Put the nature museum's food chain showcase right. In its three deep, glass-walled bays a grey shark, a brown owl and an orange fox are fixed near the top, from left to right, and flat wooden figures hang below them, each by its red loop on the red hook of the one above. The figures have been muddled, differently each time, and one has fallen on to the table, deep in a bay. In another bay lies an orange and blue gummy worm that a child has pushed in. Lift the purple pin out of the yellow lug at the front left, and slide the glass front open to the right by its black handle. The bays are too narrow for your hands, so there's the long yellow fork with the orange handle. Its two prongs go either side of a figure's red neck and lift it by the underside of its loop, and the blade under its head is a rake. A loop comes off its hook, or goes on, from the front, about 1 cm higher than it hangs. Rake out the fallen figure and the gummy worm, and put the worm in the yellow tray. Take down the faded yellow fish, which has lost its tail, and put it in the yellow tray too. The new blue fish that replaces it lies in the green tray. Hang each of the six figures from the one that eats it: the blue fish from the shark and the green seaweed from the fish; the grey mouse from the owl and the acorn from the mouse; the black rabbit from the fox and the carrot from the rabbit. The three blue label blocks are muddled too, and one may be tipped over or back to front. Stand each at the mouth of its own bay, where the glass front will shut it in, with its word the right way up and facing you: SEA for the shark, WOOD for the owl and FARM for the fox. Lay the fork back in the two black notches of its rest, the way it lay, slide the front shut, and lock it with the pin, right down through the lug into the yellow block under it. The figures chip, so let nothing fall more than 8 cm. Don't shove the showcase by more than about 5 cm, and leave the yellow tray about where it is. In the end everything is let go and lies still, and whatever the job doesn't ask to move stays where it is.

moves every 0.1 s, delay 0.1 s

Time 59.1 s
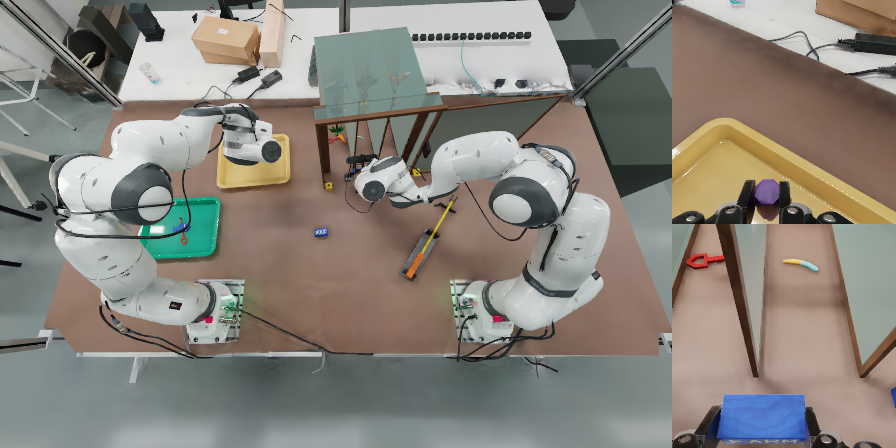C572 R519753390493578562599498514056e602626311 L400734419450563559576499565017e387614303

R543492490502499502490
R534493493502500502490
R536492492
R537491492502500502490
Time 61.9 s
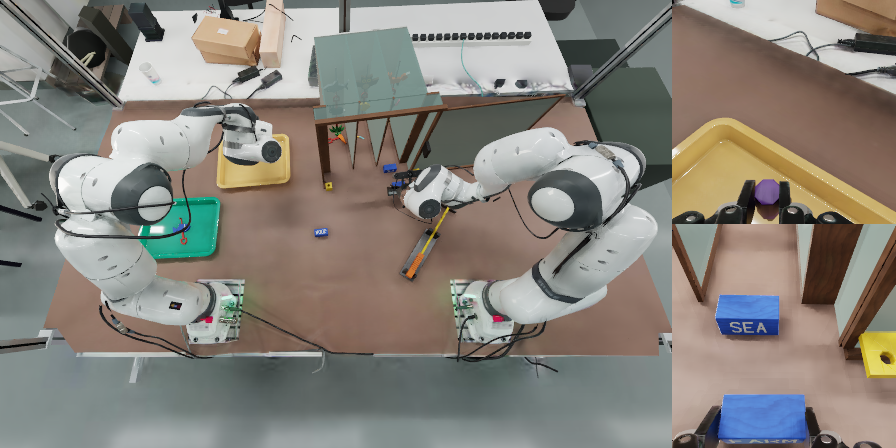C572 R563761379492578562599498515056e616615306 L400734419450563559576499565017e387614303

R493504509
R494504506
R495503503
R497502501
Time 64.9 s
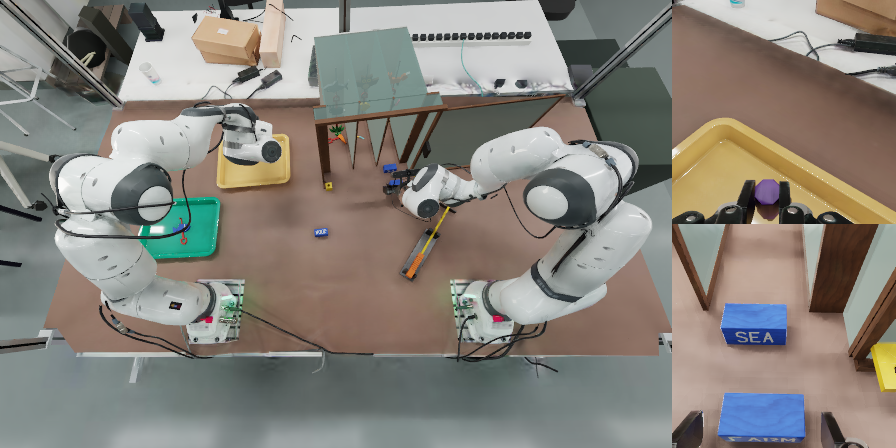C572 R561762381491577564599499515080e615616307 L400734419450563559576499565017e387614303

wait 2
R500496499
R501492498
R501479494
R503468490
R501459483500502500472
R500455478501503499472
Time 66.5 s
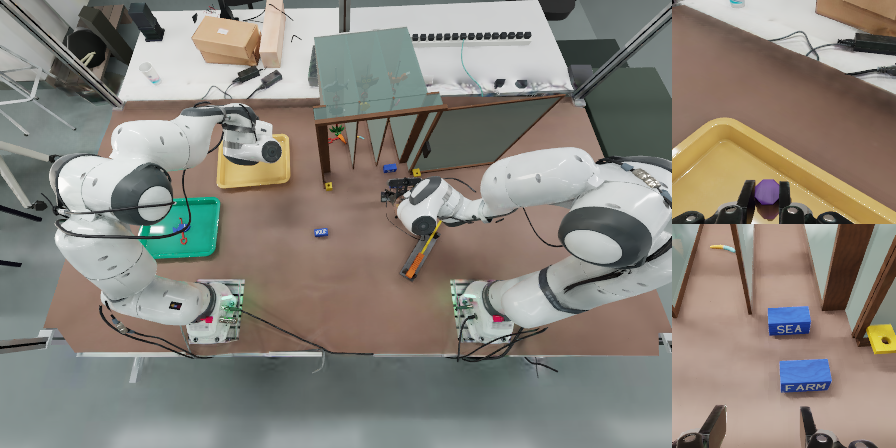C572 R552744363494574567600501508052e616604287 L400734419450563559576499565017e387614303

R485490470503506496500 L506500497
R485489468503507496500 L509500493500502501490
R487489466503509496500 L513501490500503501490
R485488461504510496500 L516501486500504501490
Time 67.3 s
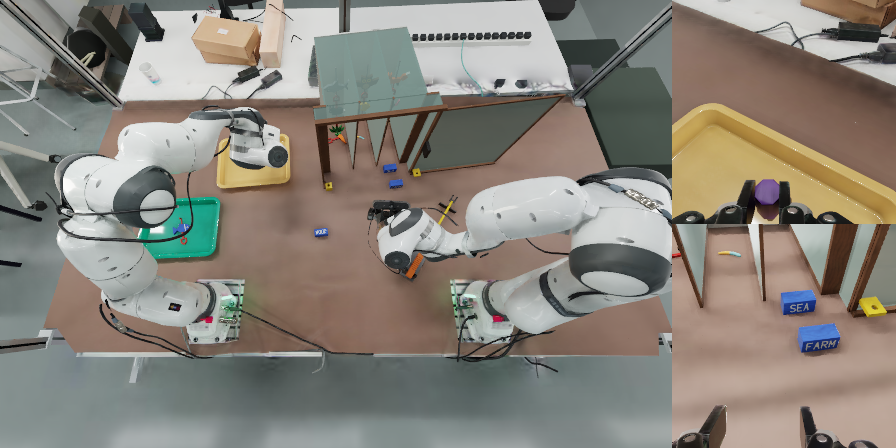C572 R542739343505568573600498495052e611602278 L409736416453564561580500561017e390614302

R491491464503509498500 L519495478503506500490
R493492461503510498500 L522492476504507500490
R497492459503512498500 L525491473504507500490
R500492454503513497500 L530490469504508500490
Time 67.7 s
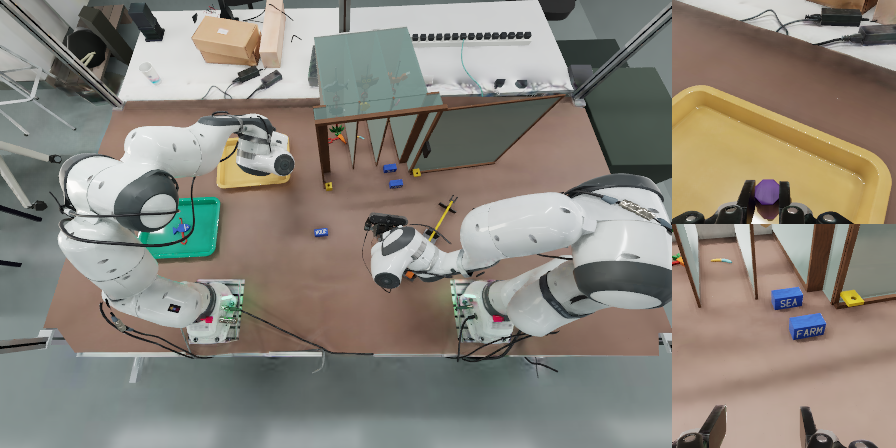C572 R540736332512563576599498486052e608602274 L417738410457565563583501556017e392614301

R498495461502511497500 L523490474505507500490
R504498460502511497500 L524489474505508500490
R511500459501513497500 L525490473505508500490
R517502455501514496500 L529491470504509500490
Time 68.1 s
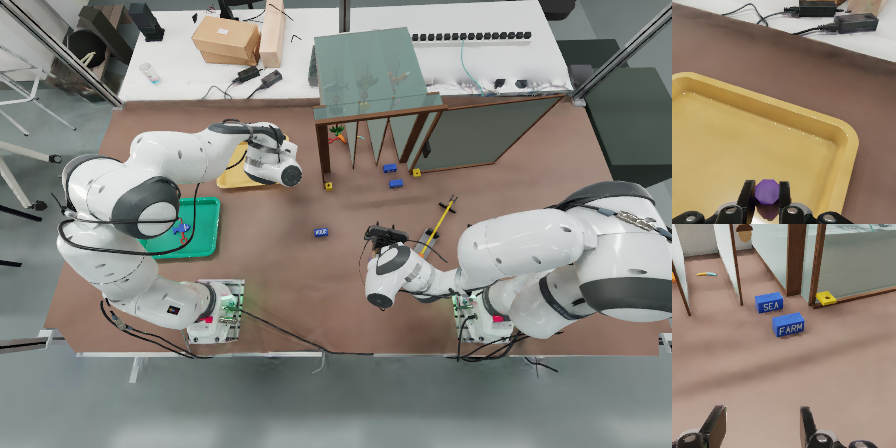C572 R541732322519558579597499477052e607602270 L427739403462565566587501550017e394612299

R513504461500512496500 L522490475504507500490
R519506461500511496500 L524490474505508500490
R526508461500512496500 L525490474505508500490
R533509458500514495500 L529491471505509499490
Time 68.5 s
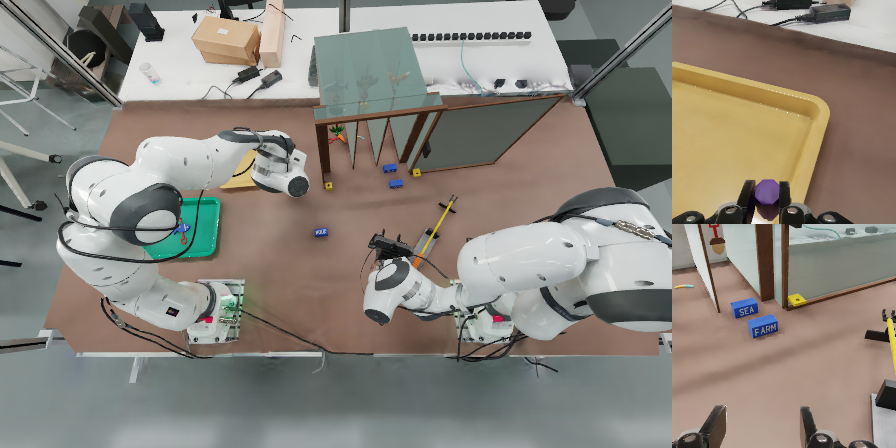C572 R547730312527554580594501467052e606602267 L438740395467565569591501542017e396612296

R529509463500511495500 L522491476505507499490
R532509464500511495500 L523491475505508499490
R537509464500511495500 L525491474505508499490
R543509462500512495500 L528491471505509499490
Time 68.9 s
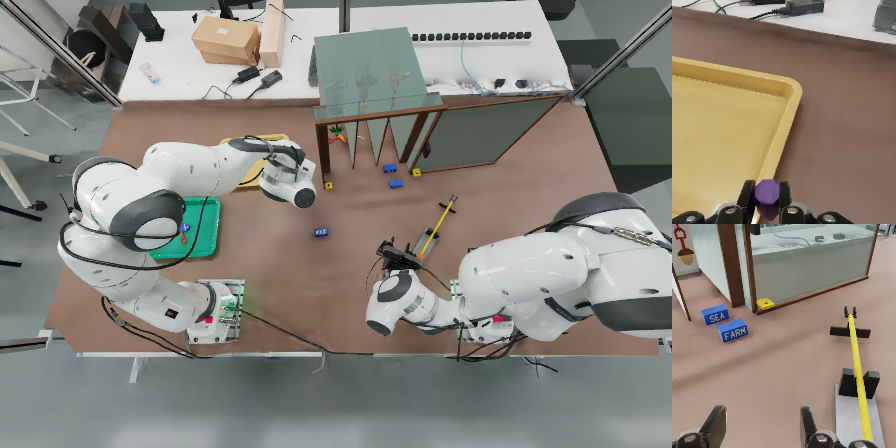C572 R555730306534550579591503459052e605602265 L447740389471565571593501537017e399611295

R535508467499510495500 L522490476505508499490
R534509469499509495500 L524490476505508499490
R534510470499509495500 L526491475504508499490
R537511468499510495500 L530491473504509499490
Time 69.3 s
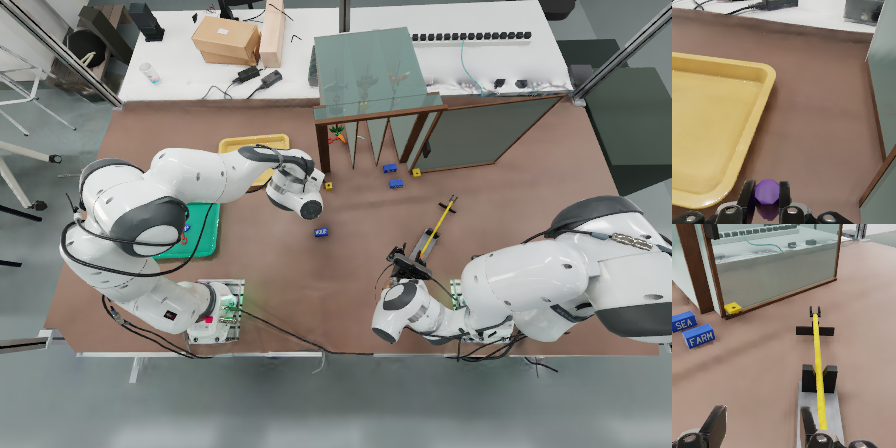C572 R566732299542547578587503451052e605602263 L458741381477564573596501529017e401611293

R530509472500508496500 L524491478504508499490
R520516477500507497500e488504469 L525493478505508499490
R512524480499505499500 L527494477504508499490
R509531483498505500500 L532496475504509498490
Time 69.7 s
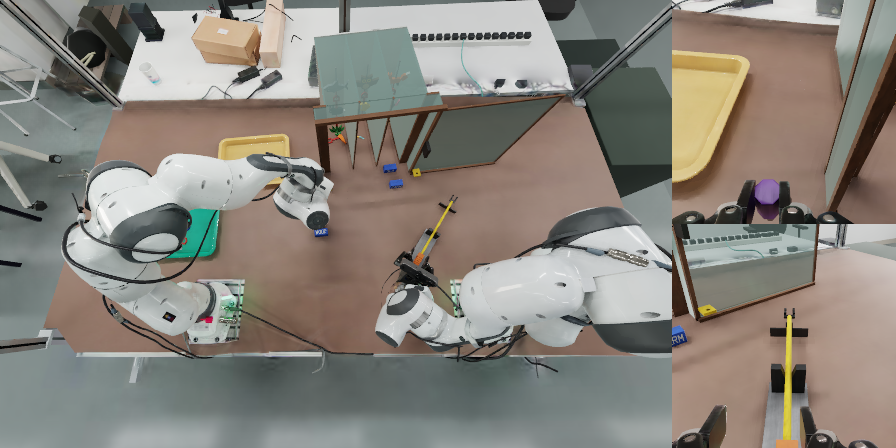C572 R572735295546545577585501448052e603603257 L467740374483564575598501522017e404611291

R508529486498504499500e480511467 L526497480504508498490
R508523489499504498500e481511474 L528500487504508498490
R507517491500504497500 L530503494504508498490
R506512493500505497500 L529507509503505498490
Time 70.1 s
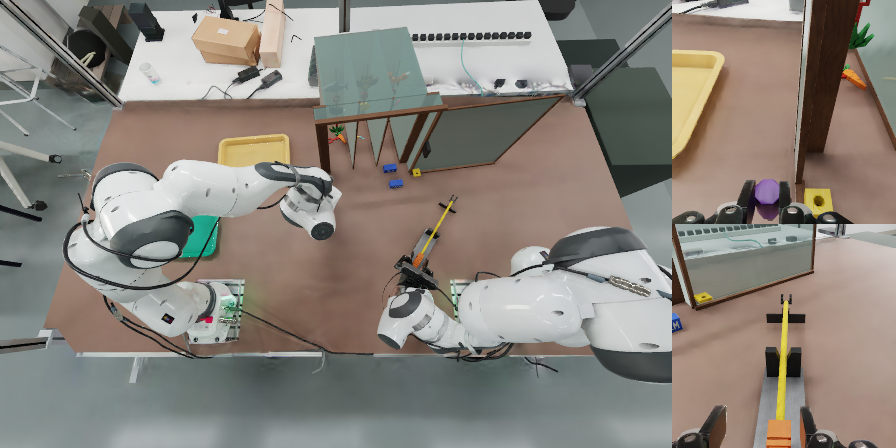C572 R573740293545547576586502449052e602603251 L476740368489563577599501514017e406612290

R505510494499505497500 L526509521503503498490
R504508494499505498500 L521509524503502498490
R504508493499505498500 L517510525502502499490
R502507494500504498500 L513510523502502500490
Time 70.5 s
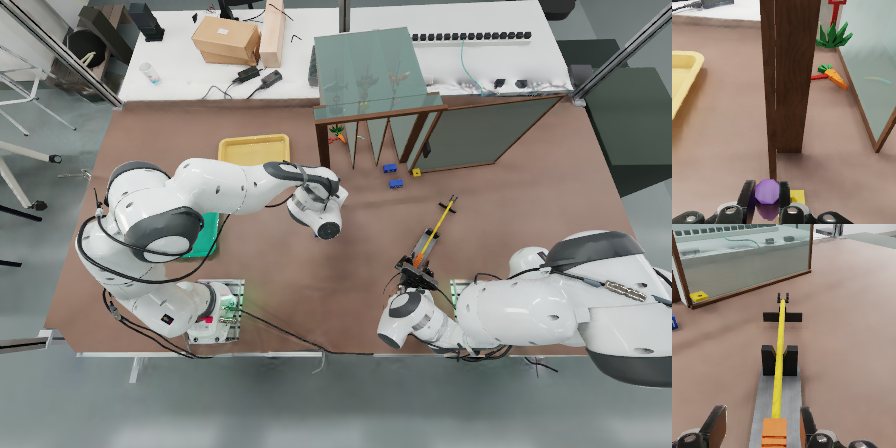C572 R574740293546547575585501447052e601604250 L482741371490563577599499513017e409615293

R499505495 L512507521502503500490
R497503497e493505489 L510505519502503500490
R497501499e496503490 L508503514503503499490
R498499500 L506504510503503499490
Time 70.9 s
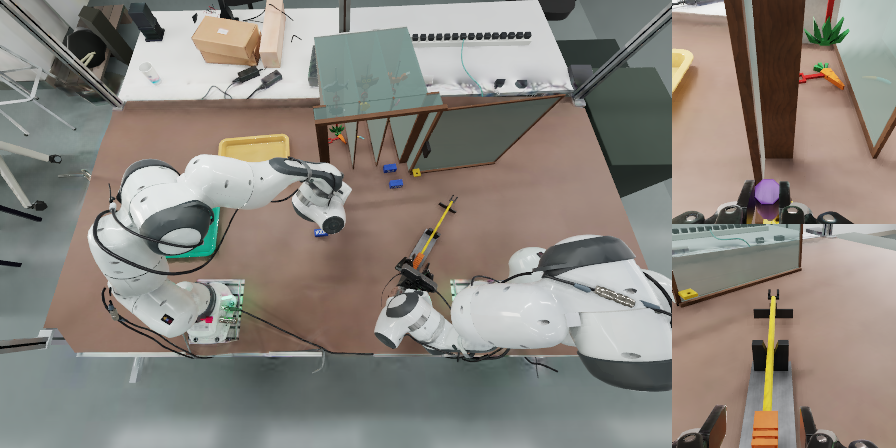C572 R574742292549546574583501444052e598605248 L484744376490563577599500514017e411619297

L504505508503502499490
L503507506502502499490
R502499501 L503507506503502499490
R502499501 L503505505503502499490
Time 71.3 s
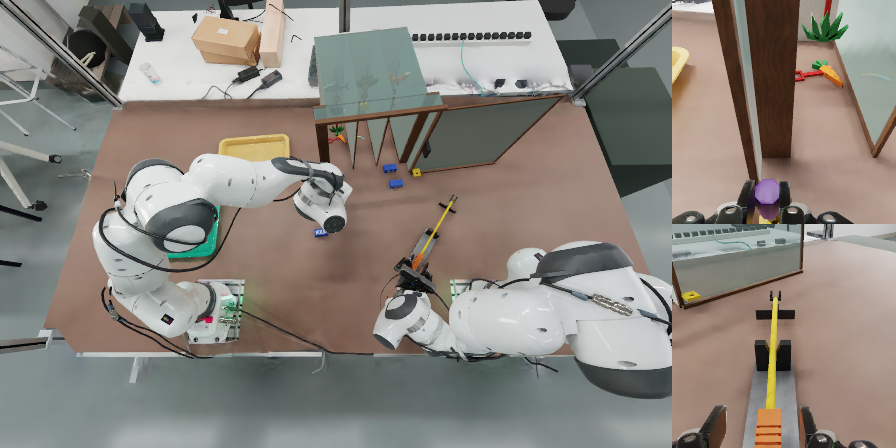C572 R574742292549545575583501445052e597606246 L485747377489563577599500513017e412620298

L503502504503501499490
Re505498495 L503499504503501498490
Re505498495 L503497504503501498490
L503497503503501498490
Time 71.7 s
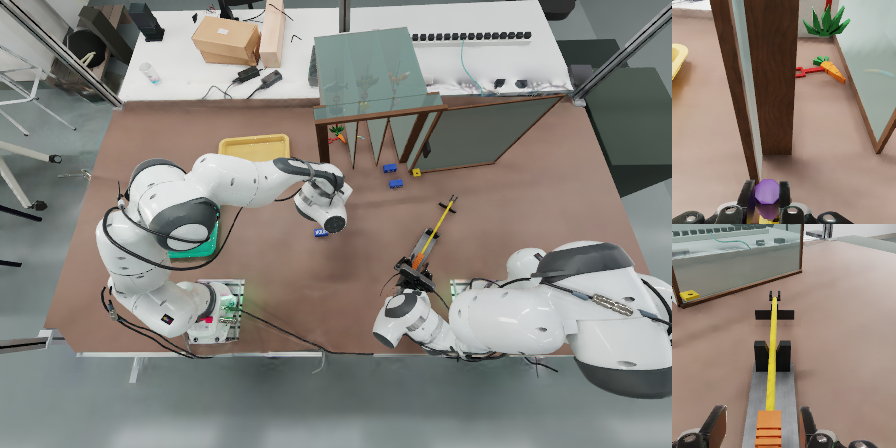C572 R574742292550546574583500444052e598606246 L485748377489563577599501514017e412621299

R502499498 L503497503503501498490
R503500499 L502498503503501498490
R503500500 L501499502
R502500501
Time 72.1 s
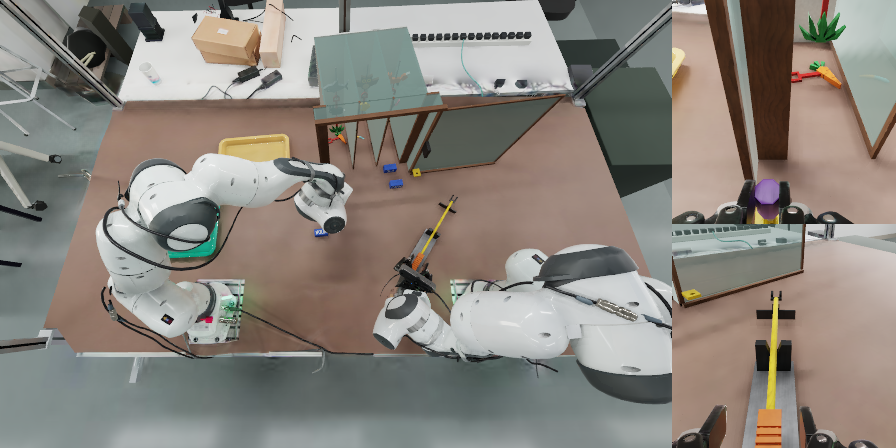C572 R574742292549545574583500445052e598606245 L485747378490562578599499513017e412621299

hold
hold
hold
hold
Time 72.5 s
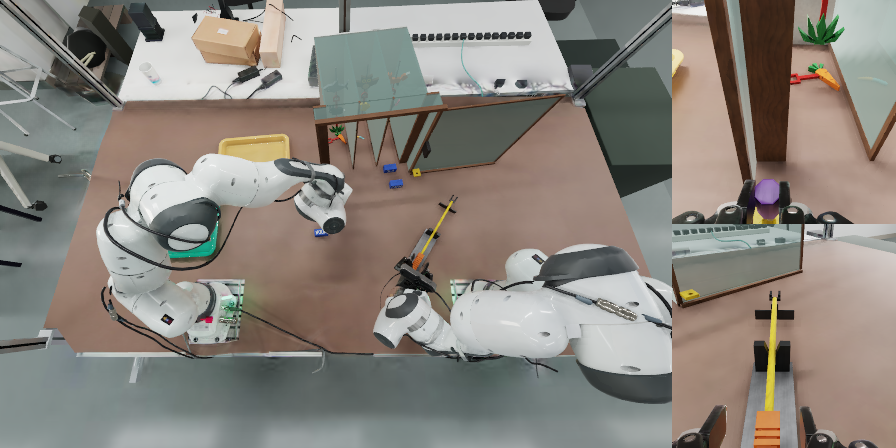C572 R574742292549546574583500445052e598606245 L485748378491561578599499513017e412621299

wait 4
L499501499
L499502498
L500503499
L500504499
L500504500499500501490
L500505500
L501505501
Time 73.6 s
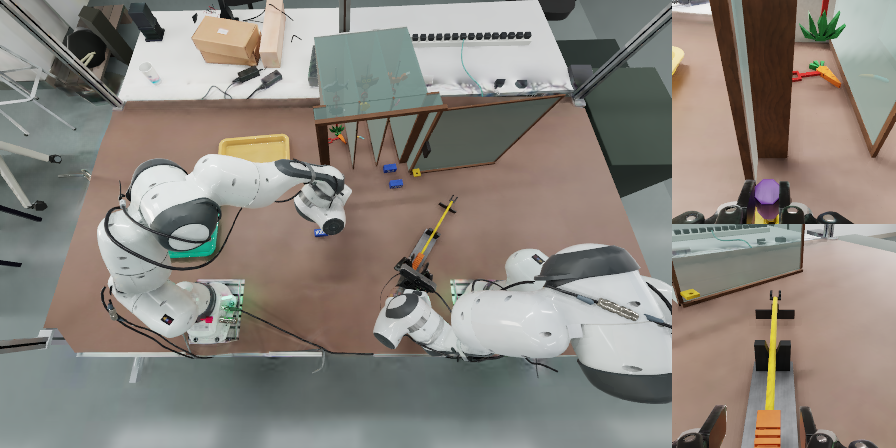C572 R574742292549546574583500445052e598606245 L485748378491561578599499512017e413622299

L501506501
L502507501
L502508502499500500490
L502510502
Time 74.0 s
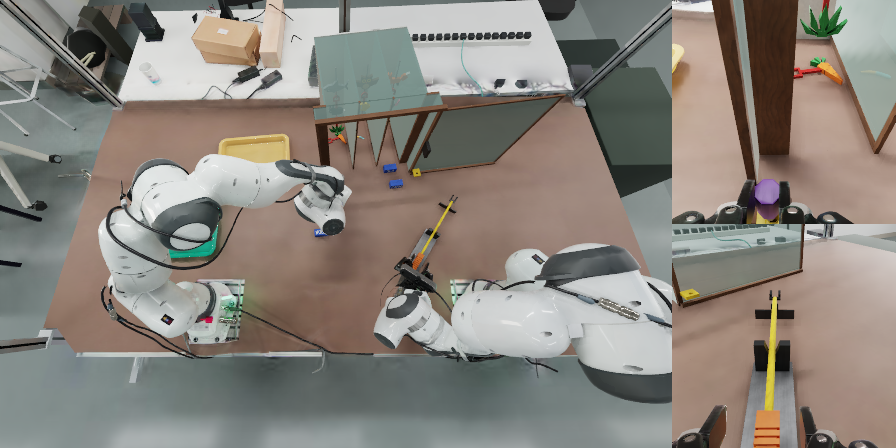C572 R574742292549546574583500445052e599606245 L485749377491562578599499512017e413622299

L502512502498499500490
L502514502
L502516502497499501490
L501516502497499501490
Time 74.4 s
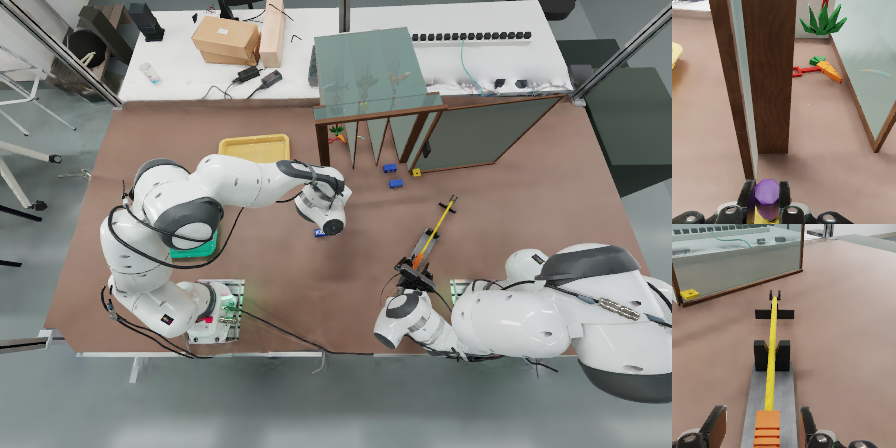C572 R574742292549546574583500445052e599606245 L485751378491562578599499512017e413623300

L501515502497499501490
L501511501
L501508501
L501506501
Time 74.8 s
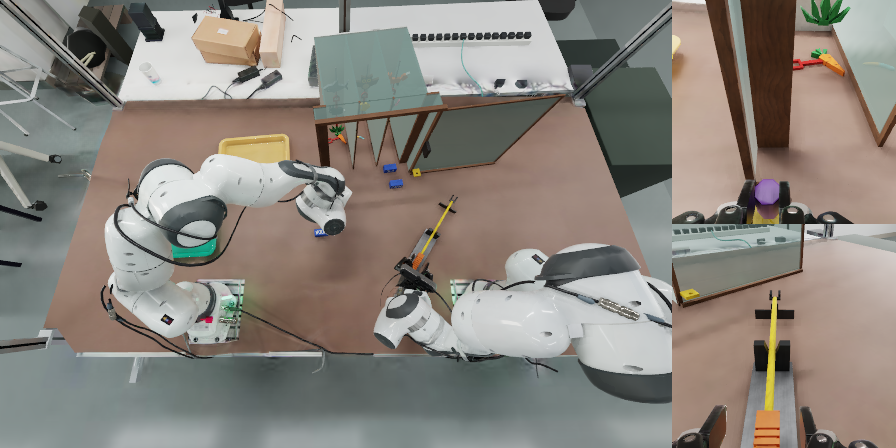C572 R574742292549546574583500445052e599606245 L485753378490563577599500513017e414624301

L501505501
L501504501
L501504501
L501503501
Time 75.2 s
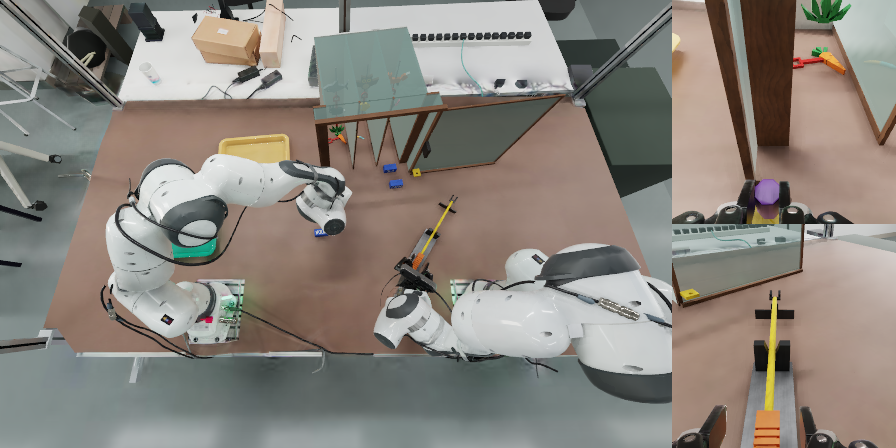C572 R574742292549546574583500445052e599606245 L485754378490563577599500513017e414625301

L501502500
L501502500
L501502500
L500502500
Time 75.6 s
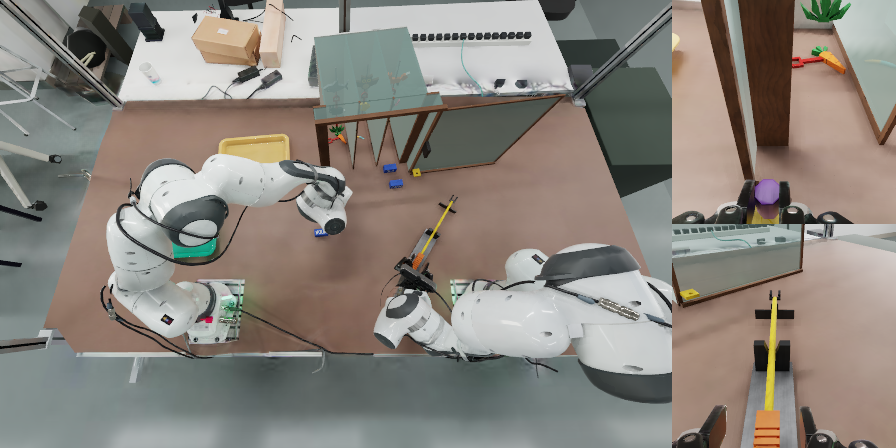C572 R574742292549546574583500445052e599606245 L485754378490563577599500513017e414625301

L500502500
L500502500
L500502499
R501502502 L500502499500500500530
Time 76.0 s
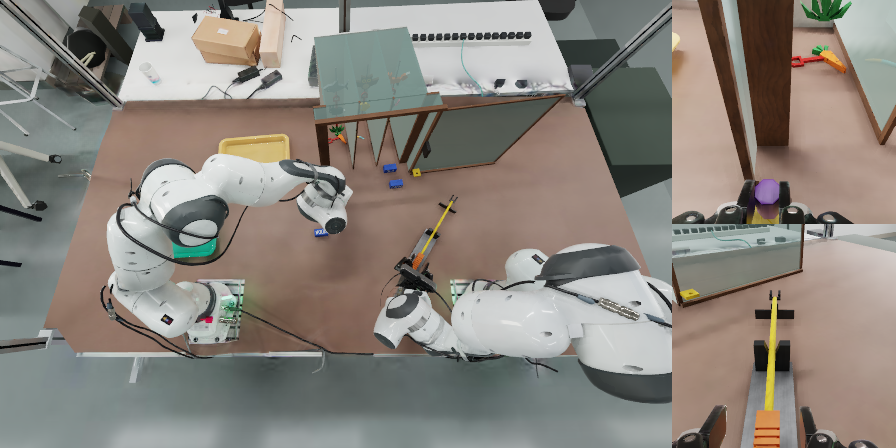C572 R574742292549546574583500445052e599606245 L485754378489563577599501513017e414625302

R502504503 L500502499500500500530
R504509507500499500500 L500502499500500500530
R504514511 L501500500500500500519
R506521515 L501496500500500499507
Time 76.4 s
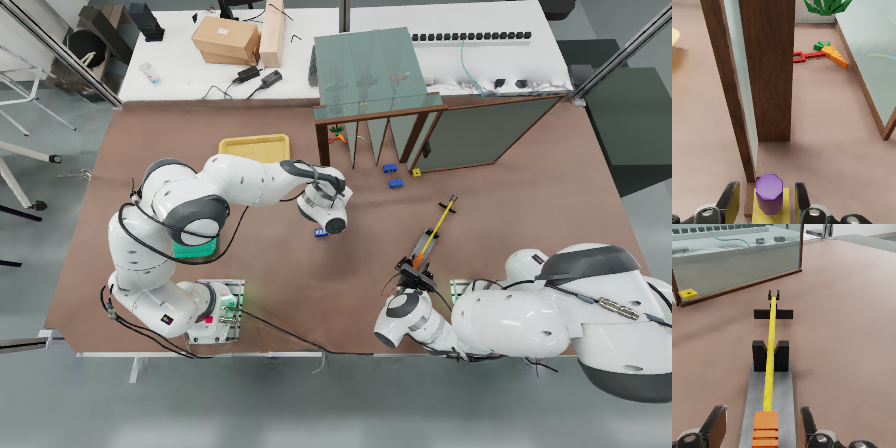C572 R575743292550547573583499444052e598606245 L485756378489564576599501513047e415626302

R507526519 L501493501
R508529519e476518481 L501490498
R508531518503499499500e472522475 L500488495
R502528514504498499500 L500480487
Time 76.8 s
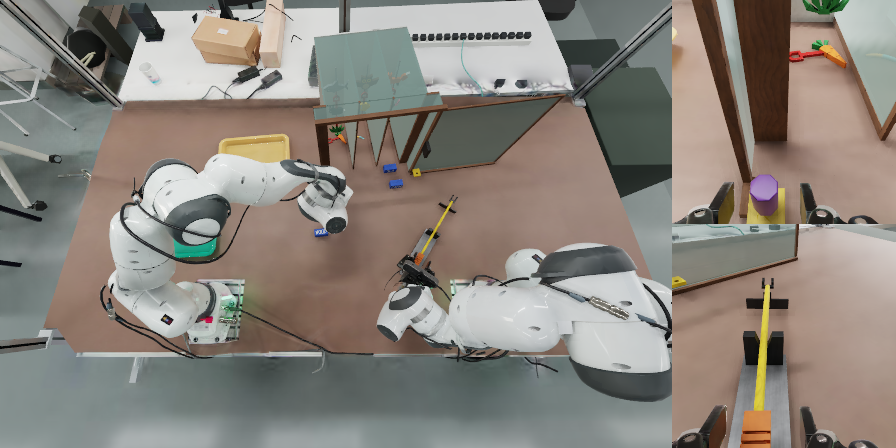C572 R579749295550549571582498443052e596607244 L486756378489564576599500514047e415626302

R497525509504498499500 L500471480
R495518506504498499500 L496463472
R494512505504498499500e485518471 L489458465
R493508504504499499500e490516470 L473462463502501502500
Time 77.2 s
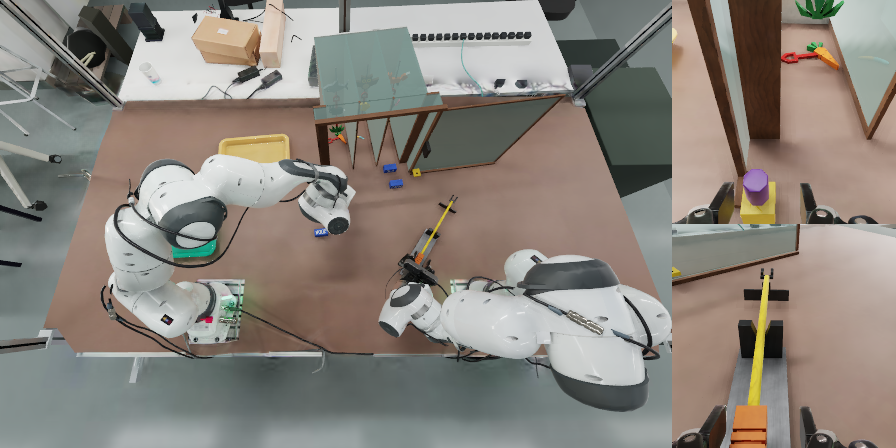C572 R580754297550548572583498444052e592610240 L488751374490565575599499514047e414623299

R493506503503499499500 L459469463503501502500
R494505502503499498500 L451476465503500502500
R494506502e493514473 L457483472
R495505504e494514472 L462485475
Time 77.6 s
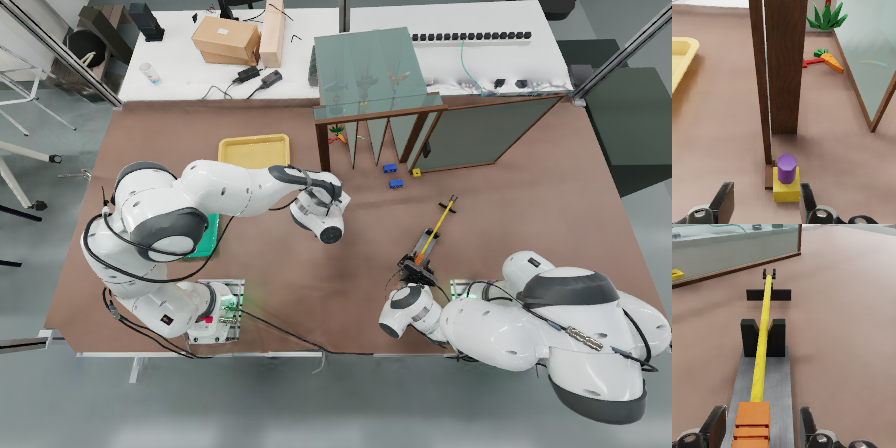C572 R579754297549548573583500444052e592612236 L482744366490564576599501512047e409615292

R495503504 L467487479
R496502503 L469488481
L471489483
Re505505482 L474489485
